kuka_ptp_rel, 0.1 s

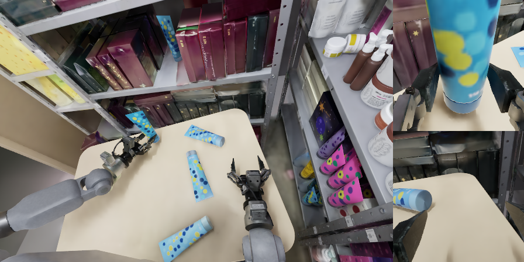R joints -99 76 33 127 12 -12 0, 424 -209 88, 95 14 -26, 15 -99 1, 88. L joints 39 -20 32 -109 -57 -14 -20, 535 232 74, 90 -34 -28, -36 -93 -2, 50. Camera 148 -206 728, 51 27 -82, 14 -96 -23

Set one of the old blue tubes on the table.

L: PTP_REL {A1 -0.03, A2 -0.09, A3 0.00, A4 -0.05, A5 0.03, A6 0.05, A7 -0.12}
L: GRIP(7.9)
